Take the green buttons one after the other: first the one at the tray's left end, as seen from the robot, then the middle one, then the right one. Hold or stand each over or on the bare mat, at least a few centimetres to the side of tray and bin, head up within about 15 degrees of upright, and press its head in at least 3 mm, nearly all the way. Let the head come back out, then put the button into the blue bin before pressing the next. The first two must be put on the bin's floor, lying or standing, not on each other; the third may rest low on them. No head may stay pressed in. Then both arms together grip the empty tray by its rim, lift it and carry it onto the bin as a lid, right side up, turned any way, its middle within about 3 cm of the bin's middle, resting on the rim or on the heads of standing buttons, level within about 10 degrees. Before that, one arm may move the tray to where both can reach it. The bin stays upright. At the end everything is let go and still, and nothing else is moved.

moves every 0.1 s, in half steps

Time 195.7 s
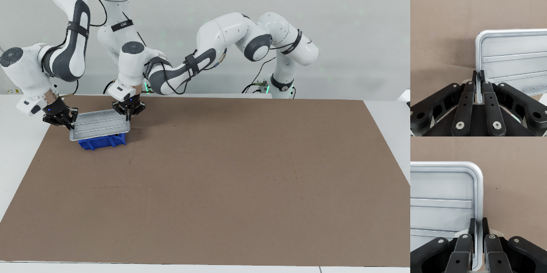C554 R364693398504600504404505473010e403580498 L418697414471596496408471475009e545632469

R507530490496496494490 L502510495494494495491
R507536490496496494490 L502514495494494495491
R506538487499496493490 L502514495493494497491
R507530485499496493490 L501506492493494497491
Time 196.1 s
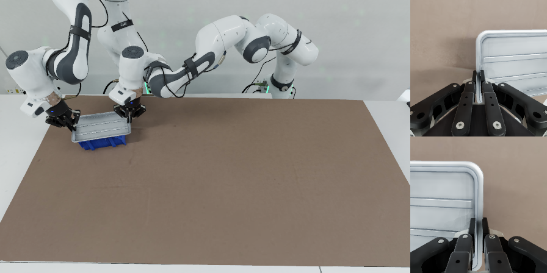C554 R364697399504600503404504473010e403580497 L418701414473596496407473474009e545634469

R506522483499496493490 L501498492493494497491
R506516481499494493490 L501492492493494497491
R508516482499496493490 L503490493492494499491
R507516484499496493490 L503490493493494497491
R507516484499496493490 L503490493493494497491
R507516484499496493490 L503490493493494497491
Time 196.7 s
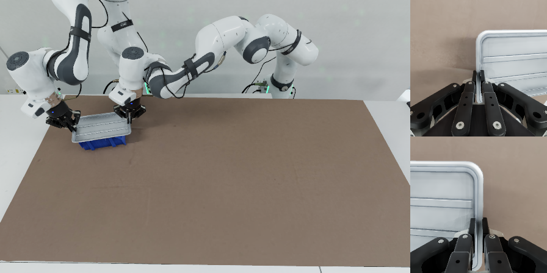C554 R364698399504600503404504473010e403580497 L418702414473596496407473474009e544634469

R507516484499496493490 L503490493493494497491
R507516485501496494490 L502492495495496498491
R507514490502498495490 L502492495
R506508492 L502492495
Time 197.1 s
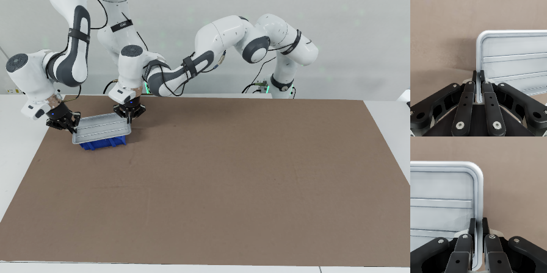C554 R364700397506600502404506472010e402581495 L418701414474596493408473473009e544634469

R506504492 L502494495
R506502496 L503496497
R504500500 L502498501
R503500503
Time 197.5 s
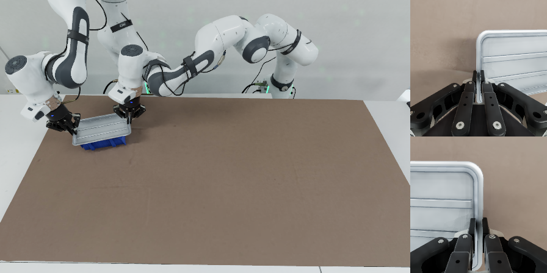C554 R364700396506600502404507471010e401581494 L418700413474596492408473473008e544634469

R503498503 L500500504
R503498503 L500500504
R503498503 L500500504
R503498503 L500500504
R503498503 L500500504
R503498503 L500500504
R503498503 L500500504
R503500503 L500502504
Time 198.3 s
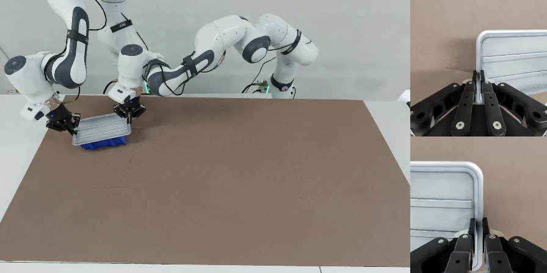C554 R364700396507600502404507471010e401581494 L418700413474596492408473473008e544634469

R503500503 L500502504
R503500503500500500522 L500502504500500500523
R503500503500500500522 L501504503500500500523
R503500503500500500522 L501502503500500500523
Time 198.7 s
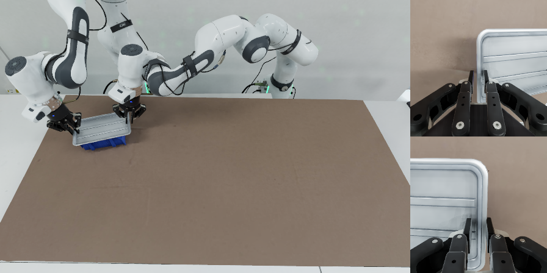C554 R365700397507600504405508471019e401581494 L418700413474596492408473473019e544634470

R495494496497500501512 L502498501500500500512
R488470492 L507476499
R484448493495502502500 L513456499
R480418491 L524428504
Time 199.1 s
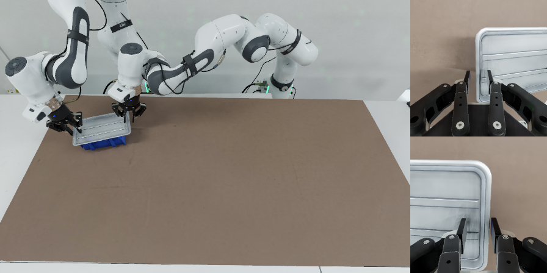C554 R366699397508600505405509471032e401581494 L418698414474596492408472473032e545632470

R476392494 L536406508
R457392489 L561410516
R440404486 L580424521
R426428484 L594446525
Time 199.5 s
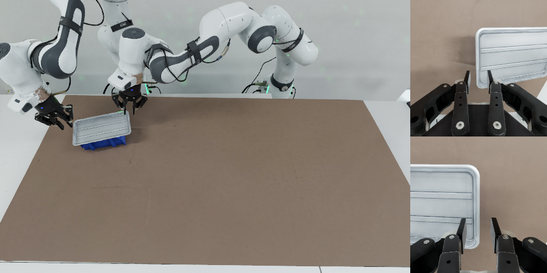C554 R363688395508600504404509472032e402580496 L421687414473596490408471474032e548624471

R418448483 L600464528
R431468486 L578480527
R447482487 L557490524
R463490490 L534496522505500502500
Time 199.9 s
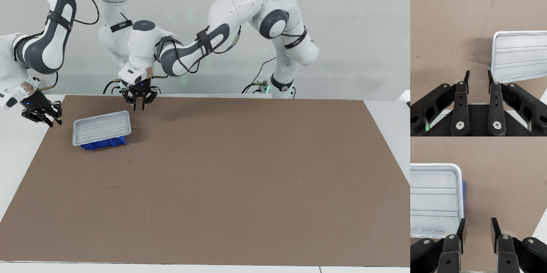C554 R355682393509600502404509472032e401580496 L433682416476596490407474474032e557611474

R473494492 L517498516507500503500
R476492496 L508498512506500505500
R477490496 L502496510506500505500
R477488496 L500492509506500505500
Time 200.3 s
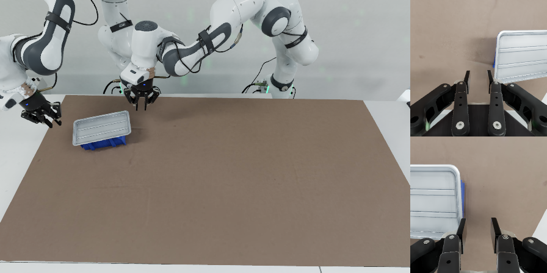C554 R355682393509600502404509472032e400581495 L434683417476596490407474474032e558609475

R477488496 L502490510506500505500
R478490499 L502490510505500504500
R483496499 L501492507
R491500500 L501496507
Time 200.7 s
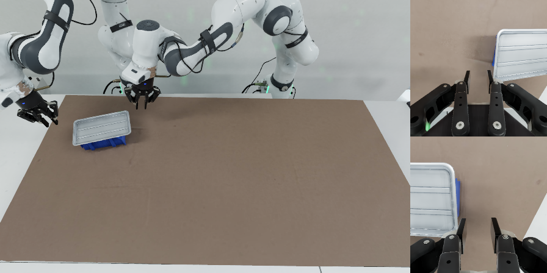C554 R352681393507600502404508471032e399581494 L434682418474596491408473473032e559608475

R496502500 L500500504
hold
L498504499
hold
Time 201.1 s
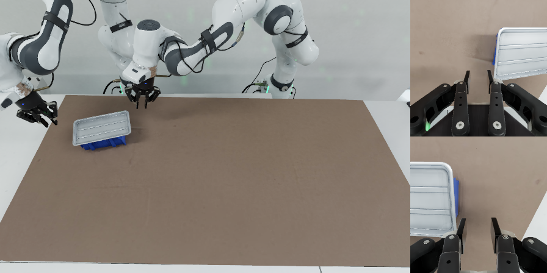C554 R352681393507600503405508471032e399581494 L434682418474596492408473473032e560607475

hold
hold
hold
hold
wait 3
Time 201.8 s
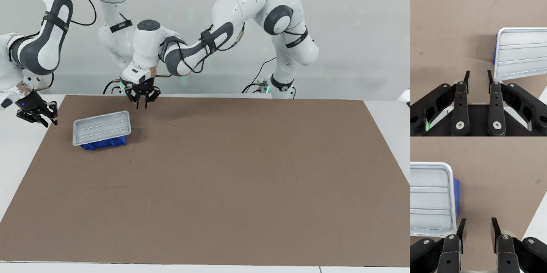C554 R352681393507600503405508471032e399581494 L434682418474596492408473473032e560607475

hold
hold
hold
hold
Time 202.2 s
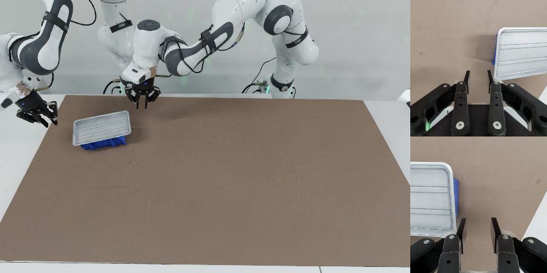C554 R352681393507600503405508471032e399581494 L434682418474596492408473473032e560607475

hold
hold
hold
hold
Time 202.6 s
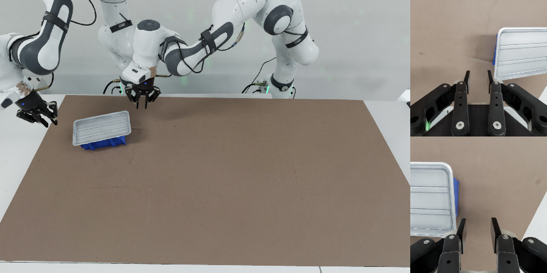C554 R352681393507600503405508471032e399581494 L434682418474596492408473473032e560607475

done
